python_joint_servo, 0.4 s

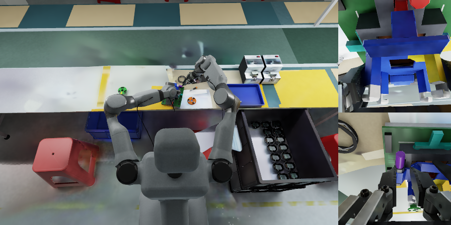R joints -139 -76 68 34 -97 10 68, 711 -100 103, 9 51 -85, -98 19 1, 21. L joints 144 73 -99 -81 40 -20 49, 670 -23 67, 60 -14 -79, 22 98 0, 76. Camera -160 26 1257, 47 -1 -88, -2 -100 0
right.servo_j([-2.419, -1.327, 1.181, 0.585, -1.695, 0.170, 1.187])
right.gripper.move(0.021)
left.servo_j([2.509, 1.276, -1.723, -1.414, 0.694, -0.341, 0.859])
left.gripper.move(0.076)

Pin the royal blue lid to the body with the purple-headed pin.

right.gripper.move(0.020)
left.gripper.move(0.091)
